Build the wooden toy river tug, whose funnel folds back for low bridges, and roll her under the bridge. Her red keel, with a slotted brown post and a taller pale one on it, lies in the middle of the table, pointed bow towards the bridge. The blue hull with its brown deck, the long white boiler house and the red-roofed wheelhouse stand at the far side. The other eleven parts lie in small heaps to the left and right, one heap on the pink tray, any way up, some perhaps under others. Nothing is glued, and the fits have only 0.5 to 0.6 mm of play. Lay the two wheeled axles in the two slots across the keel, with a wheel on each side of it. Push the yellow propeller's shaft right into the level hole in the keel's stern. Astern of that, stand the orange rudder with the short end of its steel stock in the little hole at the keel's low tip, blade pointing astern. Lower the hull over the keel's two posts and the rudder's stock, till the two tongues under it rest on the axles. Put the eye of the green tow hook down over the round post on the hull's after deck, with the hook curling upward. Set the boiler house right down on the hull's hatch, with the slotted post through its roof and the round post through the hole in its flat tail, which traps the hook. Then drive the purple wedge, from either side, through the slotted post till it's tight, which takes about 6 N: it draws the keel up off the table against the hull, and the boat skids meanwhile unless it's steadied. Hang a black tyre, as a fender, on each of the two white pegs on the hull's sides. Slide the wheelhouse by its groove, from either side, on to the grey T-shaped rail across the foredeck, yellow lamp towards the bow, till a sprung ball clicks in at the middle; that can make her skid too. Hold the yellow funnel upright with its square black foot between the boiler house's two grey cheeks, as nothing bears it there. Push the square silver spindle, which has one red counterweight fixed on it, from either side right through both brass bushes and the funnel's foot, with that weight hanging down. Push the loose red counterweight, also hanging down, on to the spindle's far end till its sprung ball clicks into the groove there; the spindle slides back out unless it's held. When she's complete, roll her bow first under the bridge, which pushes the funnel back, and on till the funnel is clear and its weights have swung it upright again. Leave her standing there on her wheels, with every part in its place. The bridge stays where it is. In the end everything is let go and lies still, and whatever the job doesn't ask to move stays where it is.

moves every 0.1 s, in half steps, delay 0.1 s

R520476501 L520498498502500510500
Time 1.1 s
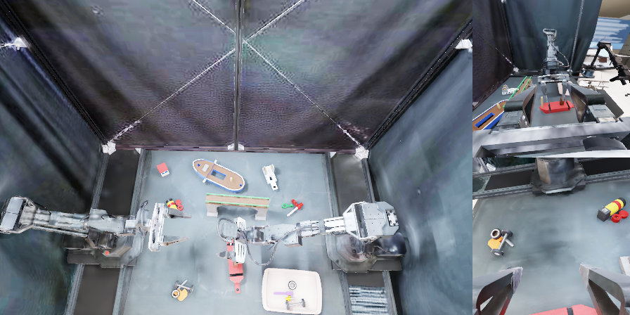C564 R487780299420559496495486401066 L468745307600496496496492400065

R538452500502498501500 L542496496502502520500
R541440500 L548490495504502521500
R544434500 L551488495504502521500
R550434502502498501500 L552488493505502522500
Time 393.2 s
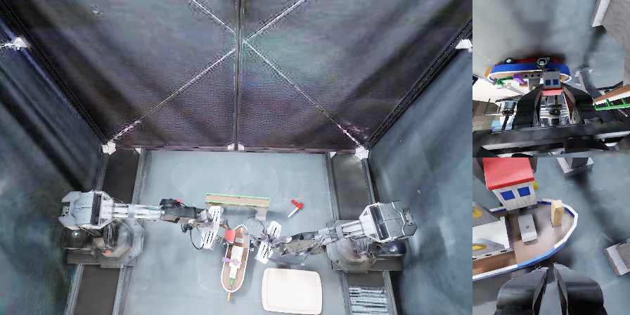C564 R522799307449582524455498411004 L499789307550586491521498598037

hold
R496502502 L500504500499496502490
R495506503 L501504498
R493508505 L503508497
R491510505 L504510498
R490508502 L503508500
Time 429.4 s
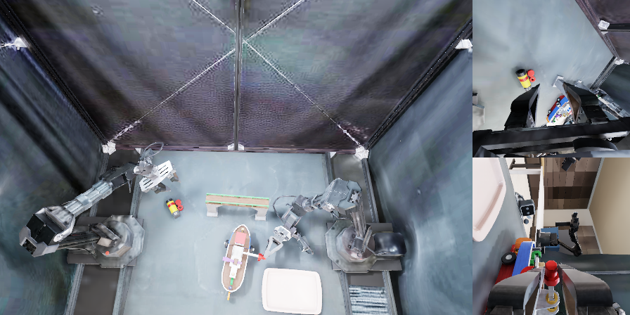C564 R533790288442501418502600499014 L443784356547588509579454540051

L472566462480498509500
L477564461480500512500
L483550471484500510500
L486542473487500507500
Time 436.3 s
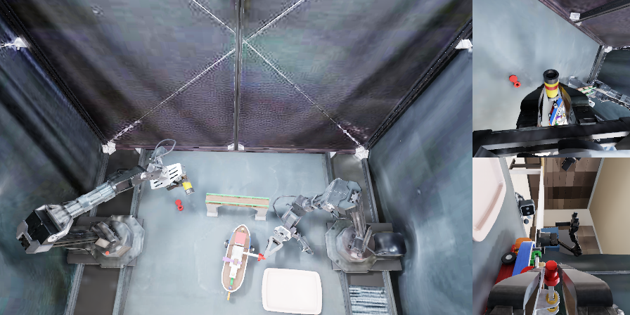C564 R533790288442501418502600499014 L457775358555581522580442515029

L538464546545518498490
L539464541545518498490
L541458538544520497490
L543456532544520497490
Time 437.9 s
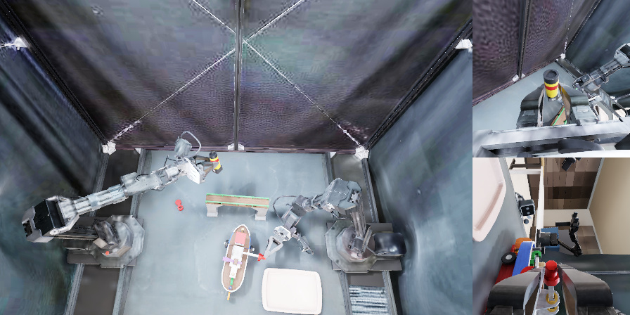C564 R533790288442501418502600499014 L488746367583532545556459427029

L554460449536532490490
L553462440534534489490
L552464436533534491490
L548468431530536491490
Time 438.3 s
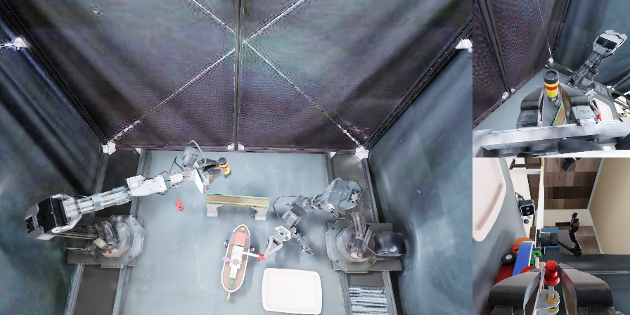C564 R533790288442501418502600499014 L496740358592520535539474412029

L546472427529536490490
L540480422529536490490
L538482418529536490490
L532490413528538491490
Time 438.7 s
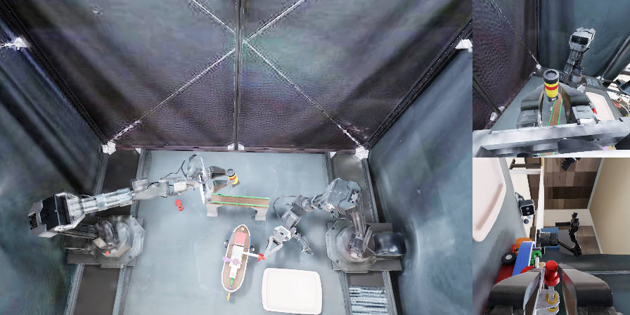C564 R533790288442501418502600499014 L504736346598510518519489402029

L529494410526538493490
L518494440518526494490
L513498436515526494490
L512502428518530494490
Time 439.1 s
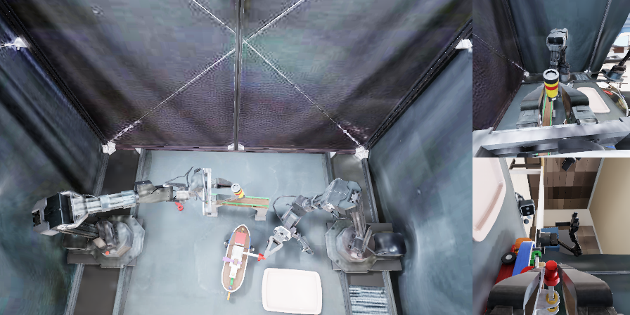C564 R533790288442501418502600499014 L508735333600505500500501400029

L512504438514526496490
L508514432513526497490
L507522428511528499490
L505524427510528500490
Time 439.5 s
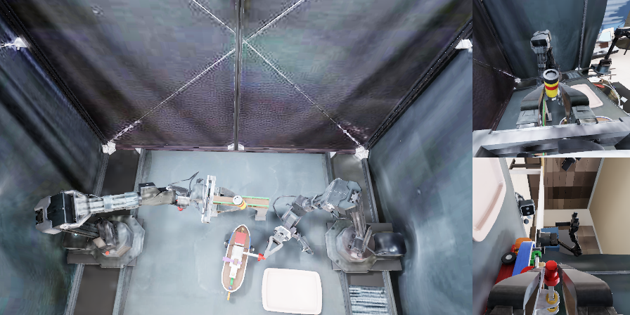C564 R533790288442501418502600499014 L510735323599504485485510402029

L502534424509528502490
L499542425507528503490
L498542426507526503490
L496556435504522508490
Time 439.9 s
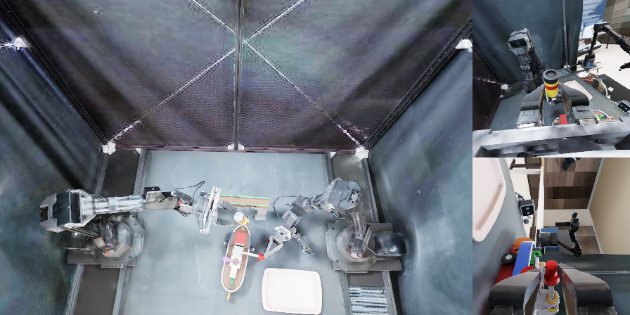C564 R533790288442501418502600499014 L511740311595506469469515406029

L497568443500518513490
L496574448497516516490
L494580457496512517490
L492582462495508519490
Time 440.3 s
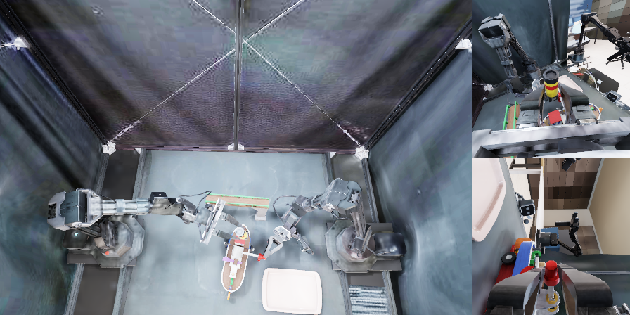C564 R533790288442501418502600499014 L511751302591513460458513410029

L491578470495506519490
L492558478497504513490
L491550485497504510490
L490544487497502510490
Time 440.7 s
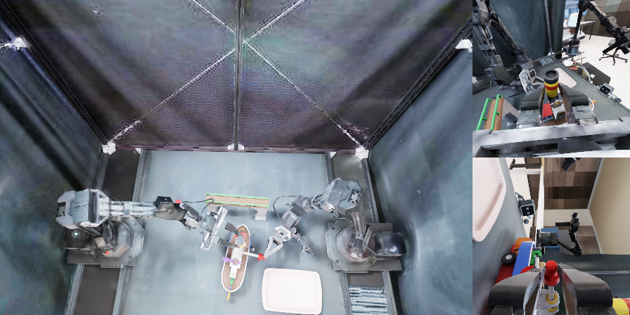C564 R533790288442501418502600499014 L510762297588521457454508411029

L490542487497502510490
L492536488498502509490
L492532488499502507490
L492526491498502506490
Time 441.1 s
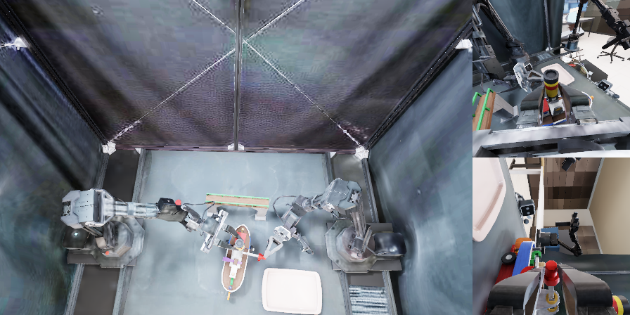C564 R533790288442501418502600499014 L510768296586524456453504412029

L492524491498502506490
L491524492
L492524491498502506490
L492520491
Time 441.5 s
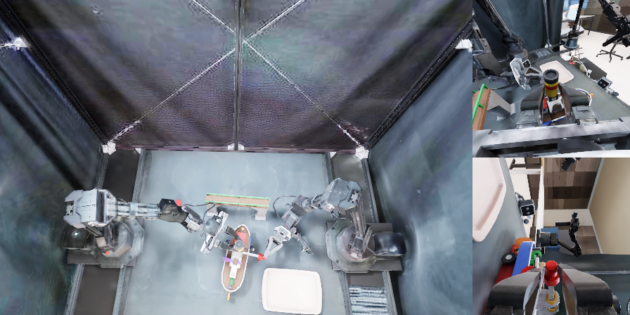C564 R533790288442501418502600499014 L509772296585527455453503412029

L493512492
L495508493
L495506493
L495506493
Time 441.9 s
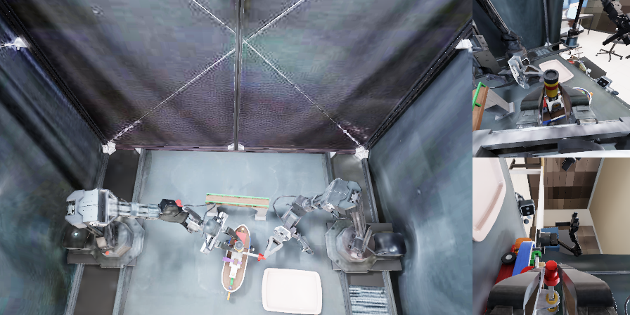C564 R533790288442501418502600499014 L509773296585528455453502412029

L495506493
L495504496
L497502497
hold
hold
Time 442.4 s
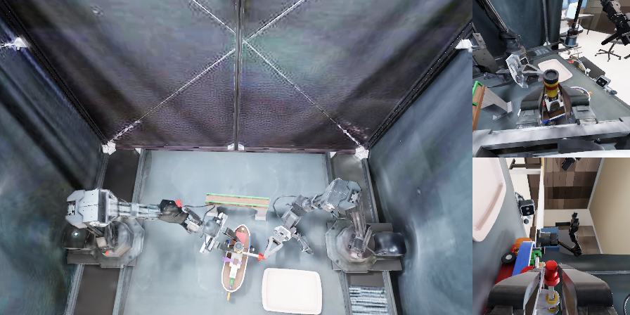C564 R533790288442501418502600499014 L509774295585528454452501412029

hold
L500500497
hold
L500504497
hold
L499504502
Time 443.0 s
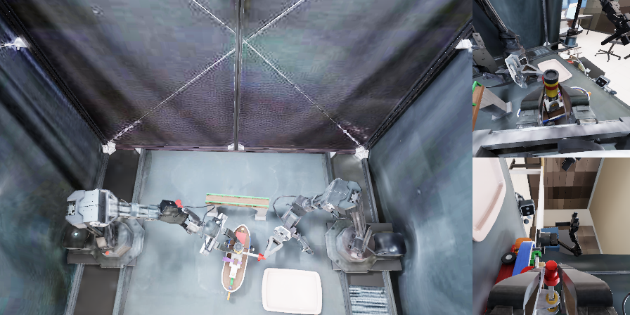C564 R533790288442501418502600499014 L509774295585528454452501412029

L497504500
L497504500
L499502502
L502502501
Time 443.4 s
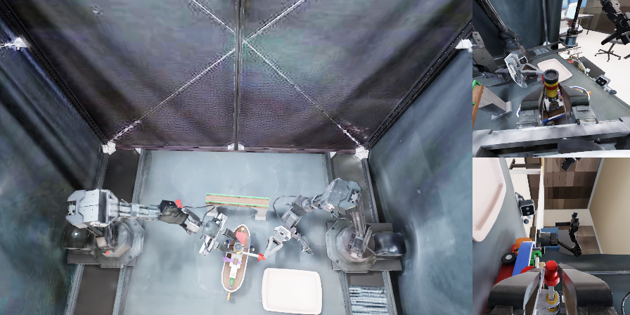C564 R533790288442501418502600499014 L508774295585528454452501412029

L503504500
L504502501
L504502501
L501502498
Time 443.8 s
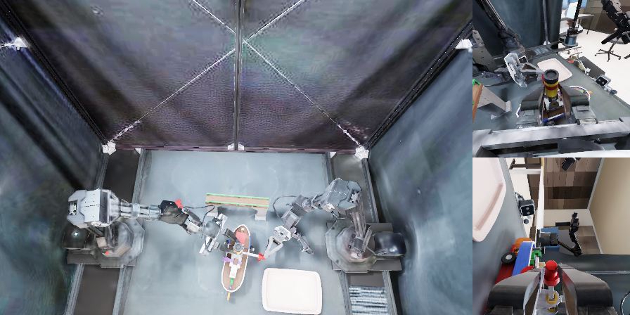C564 R533790288442501418502600499014 L508775295585528454452501412029

L500500500
L499500502
L497502500
L499504502
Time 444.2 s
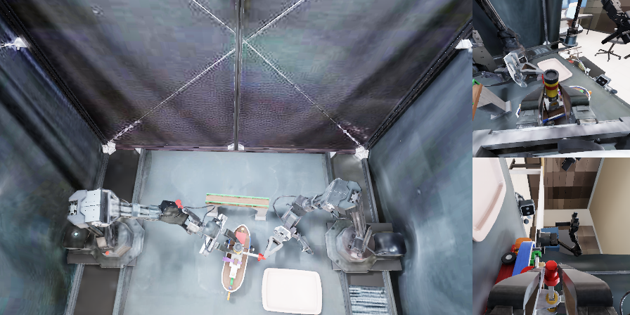C564 R533790288442501418502600499014 L508775295585528454452501412029

L502504501
L503504500
L504504501
L502502501
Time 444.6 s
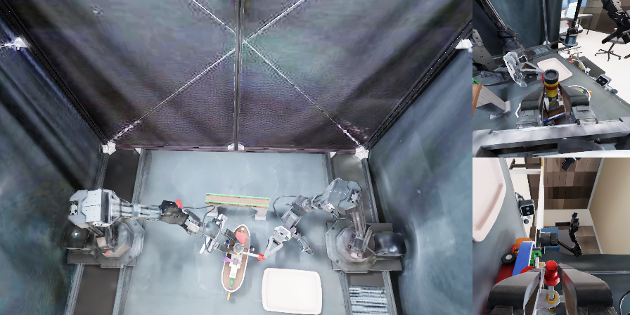C564 R533790288442501418502600499014 L508776294584528454452501412029

L502502501
hold
hold
hold
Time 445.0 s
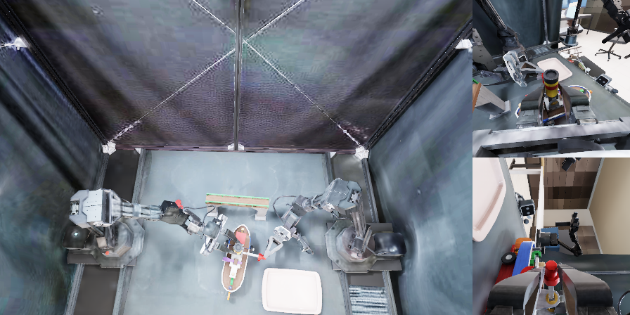C564 R533790288442501418502600499014 L508777295585528454452501412029

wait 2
L499506502
L499512502
L499512502
L500512503
L500516503
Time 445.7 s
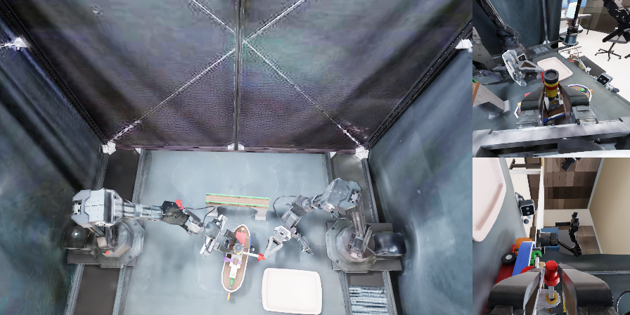C564 R533790288442501418502600499014 L508778294585528454452501412029

L499512502
L499506502
hold
hold
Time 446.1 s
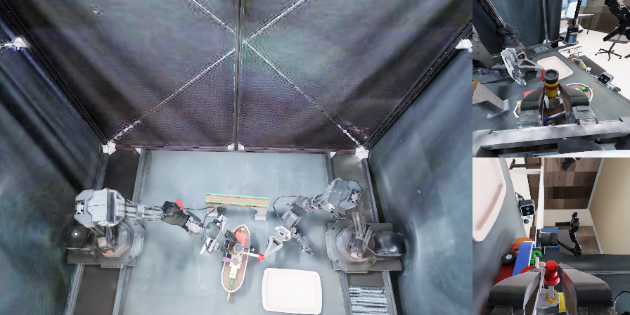C564 R533790288442501418502600499014 L509780295585528454452501412029

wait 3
R497502500
R494502501
R492500504
R489500507502500501490
R485500506
R483500505
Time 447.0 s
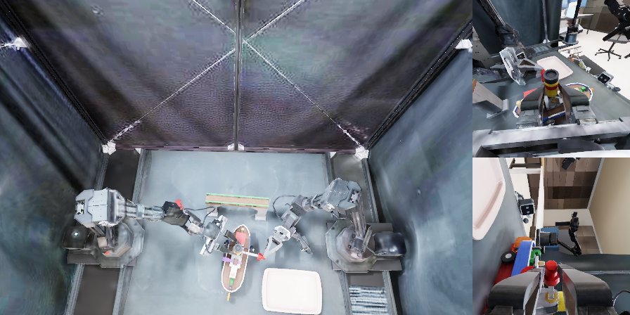C564 R532789288442501418502600500014 L508780294585528454452501412029

R486502504
R490502502
R493502502
R493502502
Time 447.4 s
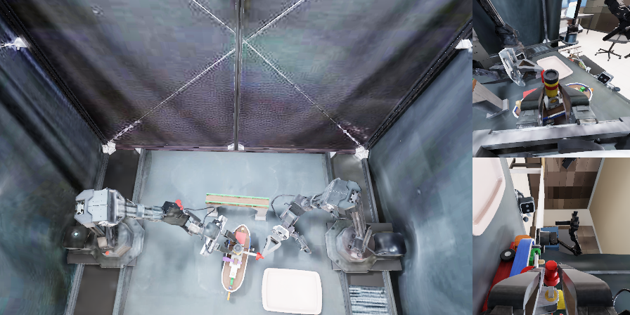C564 R531789289442501418502600500014 L508780294584528454452501412029

R493502502
R494502501
R496502502
hold
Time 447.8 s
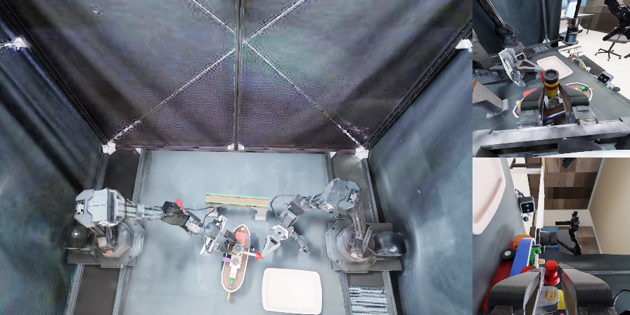C564 R530790289443501418501600500014 L508780294584528454452501412029

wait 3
R496500502
R490500502
R486500504
R486500504
R490500502
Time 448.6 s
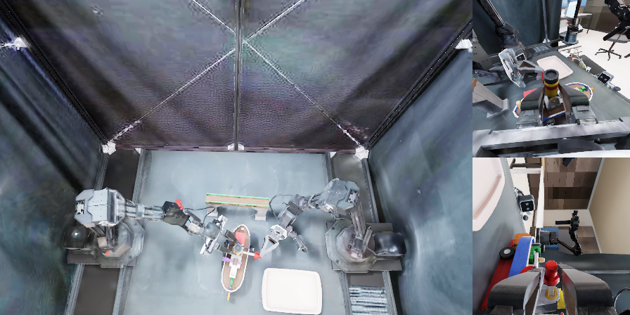C564 R529790289443501418502600500014 L508780295584528454452501412029

R492500504
R491498505
R491500505
R491500505
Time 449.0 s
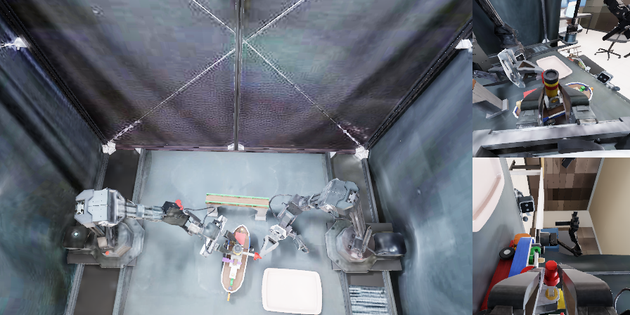C564 R529790289444501417502600499014 L508780294584528454452501412029

R491500505
R491500505
R491500505
R491500505
R491500505
R491498505
R491498505
R491498505
R496498505 L500498500
R502498501 L502496501
L502498501
L500500503
L502498501
R497498503 L500496500
R497498503
R496498505 L500498500
L500496500
R496498502 L500498500
R499498502 L500496500
L500496500
hold
R502498501 L501498498
R499498502 L502498501
L502496504
R497500500 L502498501
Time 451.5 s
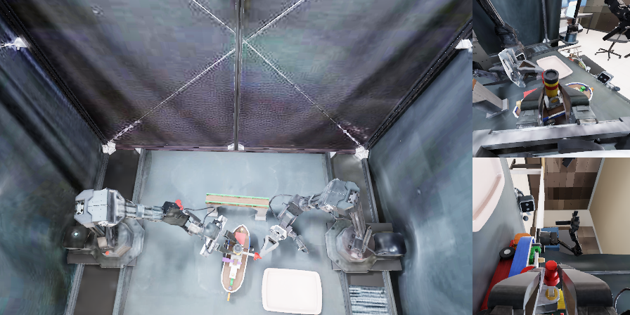C564 R529790289443501418502600500014 L508780294584528454452501412029

L501498498
R496498502
R496500502
R496500502
R495498503
R493498502
R492498504
R493500502
R492498504
R492498504
R492498504
R492498504
R492498504
R493498505
R492498504
R492498504
R492498504
R492498504
R492498504
R492498504
R491498505
R492498504
R497498503
R502498504 L502498501
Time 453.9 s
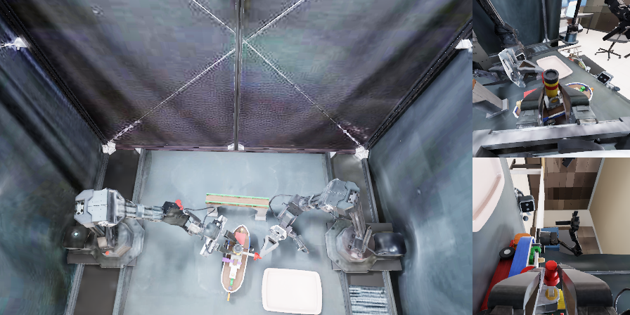C564 R529790289443501418502600500014 L508780294584528454452501412029

R506498499
R508498499 L500500500
R506498499 L500498500
R505500497 L500498497
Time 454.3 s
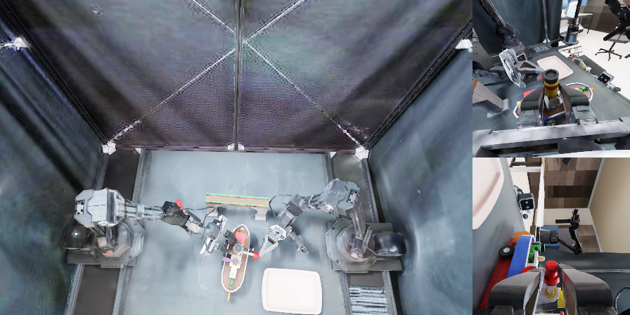C564 R528789289442501419502600500014 L508780295585528455452501412029

R504500498
R501498498 L500498497
hold
R503498500 L500498500
hold
R503500500 L500496497
L500498497
R503500500 L500502500
L500498500
R504500498 L500496500
R505498497
R504498498 L498498499
R504500498
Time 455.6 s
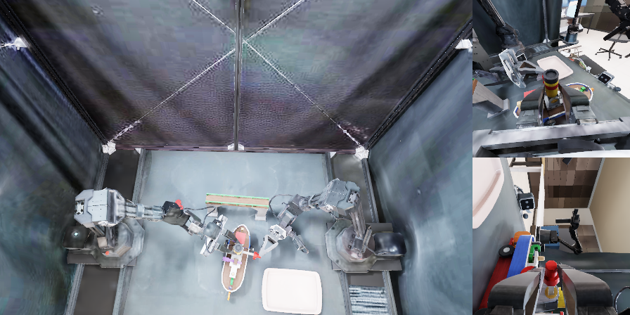C564 R528789289442501419502600500014 L509780295584528455452501412029

R503500500
R500498500
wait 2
R498500499
hold
R497500497
R497500497
R494500501
R494500501
R494500501
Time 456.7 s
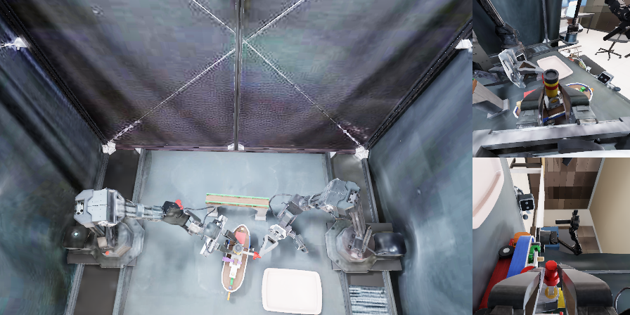C564 R528789289443501418502600500014 L508780295584528454452501412029

R496500499
R496500499
R496500499
R496500502
R496500502
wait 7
R498500499
hold
hold
hold
hold
R493502502500500503490
R487502503501500506490
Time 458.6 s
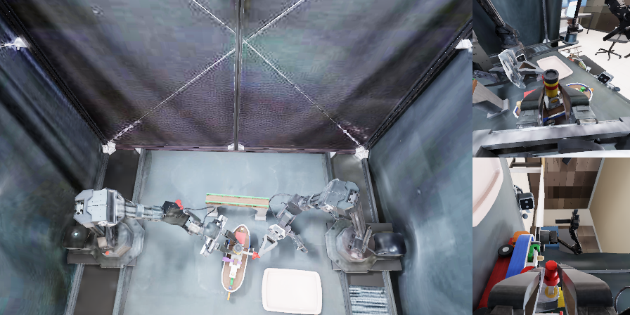C564 R527789290442501418502600500014 L508780295584528454452501412029

R485502503502500507490
R485502503501500506490
R489500501
R492500501
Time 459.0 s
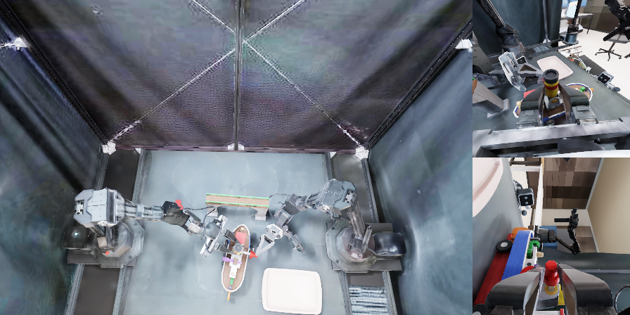C564 R525790290442500418499600500014 L508780295584528454452501412029

R490500502
R487500503
R485500503
R490500502
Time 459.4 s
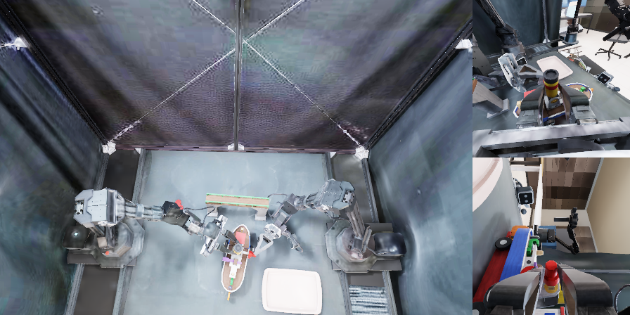C564 R523790290443499418498600500014 L508780295584528454452501412029

R493500502
R494500501
R496500502
R496500502
R496500502
R496500502
R496500502
R496500502
R496500502
R496500502
R496500502
R496500502
R496500502
R490500502
R485500503
R481500505
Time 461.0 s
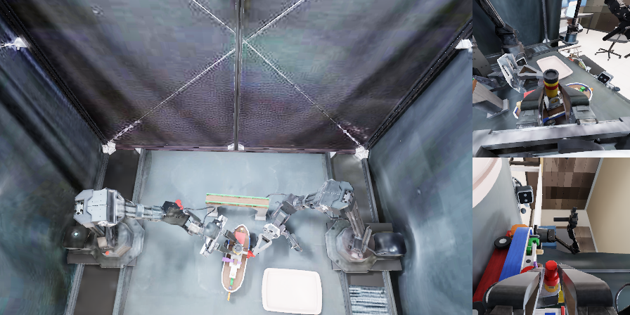C564 R523790291443499418498600500014 L508780295584528454452501412029

R477498507
R482500506
R485500506
R484500507502500501490
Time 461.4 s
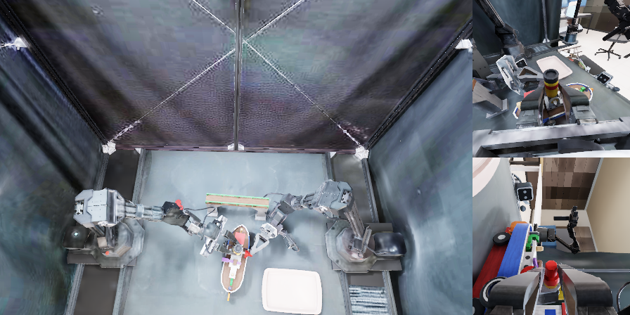C564 R520790291443499418498600500014 L508780294584528454452501412029

R484500507
R485498506
R495500503
R496500505
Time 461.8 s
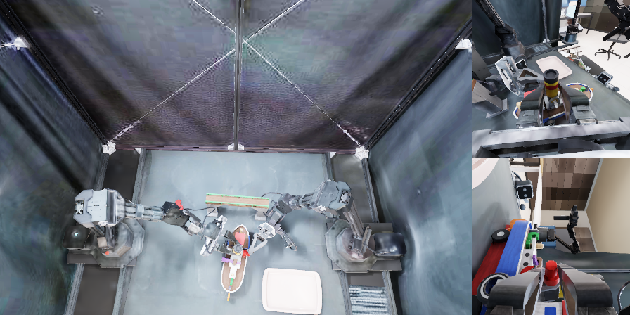C564 R518790291443499418498600500014 L508780294584528454452501412029

R497500503
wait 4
L502498501500500500515
L502500501500500500515
L501498498500500500512
L494512501
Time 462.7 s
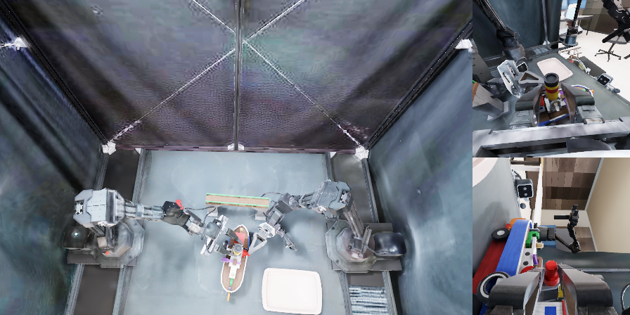C564 R518790291443499418498600500014 L509778294585527454452501412041

L494512501
L494512501
L496510499
L486506504
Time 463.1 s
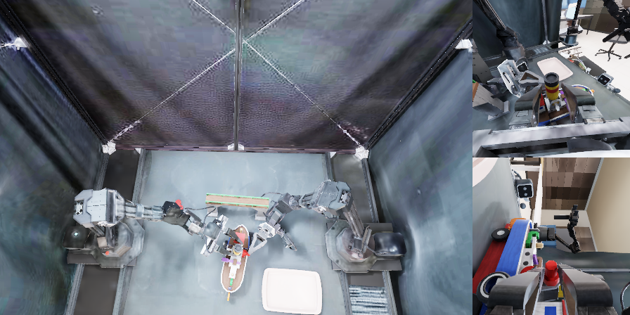C564 R518790291443499418498600500014 L509779294585527454452502412042

L475502508
L464494519
L456486523500498500500
L462474528509494495500
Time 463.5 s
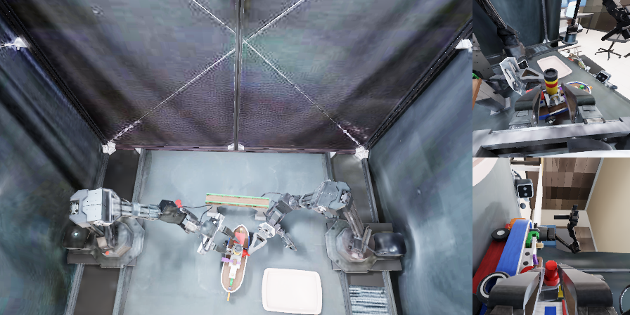C564 R518790291443499418498600500014 L505778297585528454452502412042

L470466530516492490500
L478460534523488488500
L481458539526486487500
L480456543527484489500
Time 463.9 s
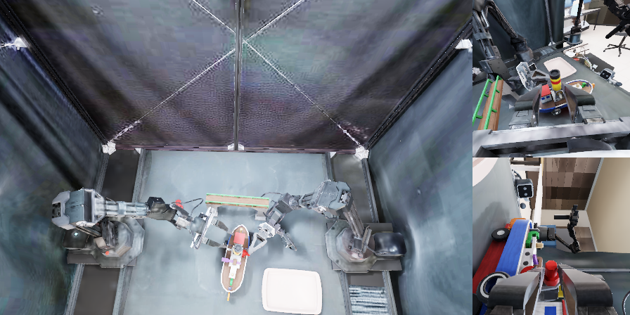C564 R518790291443499418498600500014 L500770302589526462457515411042

L479456542527482489500
L479456545529482490500
L481458546528482491500
L480460551528480491500
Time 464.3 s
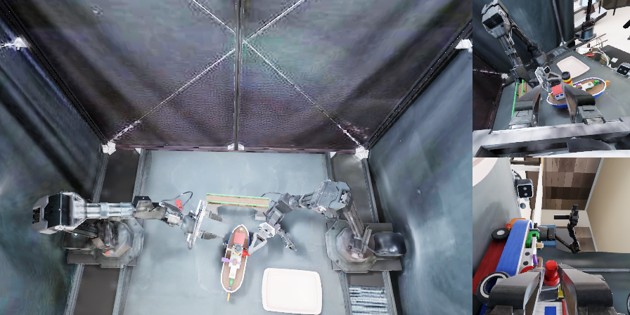C564 R518790291443499418498600500014 L496760309594524476469535412042

L479460552528480491500
L477464554527478496500
L476468555525478497500
L475470560526476500500
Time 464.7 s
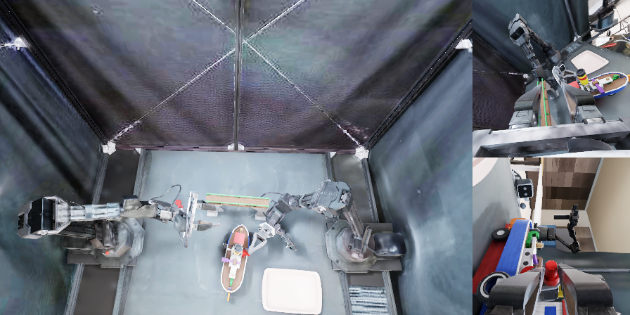C564 R518790291443499418498600500014 L492751318598520492482553417042

L474474561526476503500
L473480563523476506500
L473484563522476508500
L471488564522476510500
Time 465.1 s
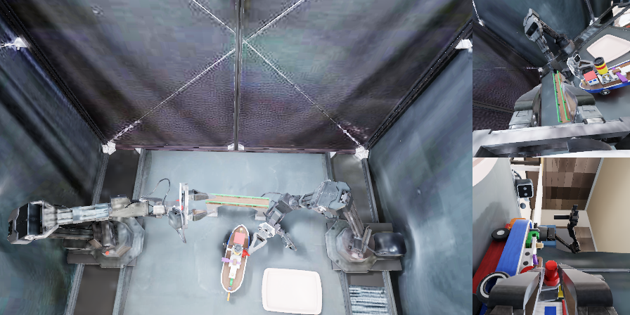C564 R518790291443499418498600500014 L487745328597521509493567426042

L471490564521476515500
L471498564519478518500
L471506564518478519500
L471516561517480524500
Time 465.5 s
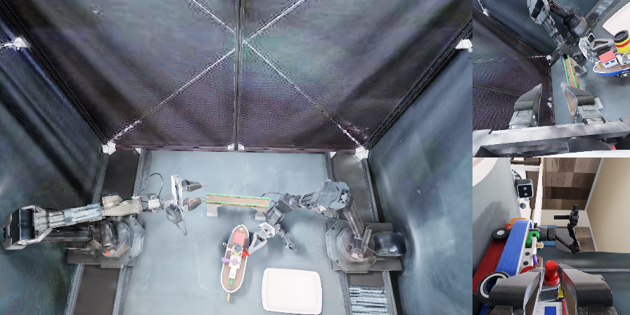C564 R518790291443499418498600500014 L480744338593526526496576436042

L471520559516482528500
L471530551513484531500
L471538549508486532500
L470544543502488532500
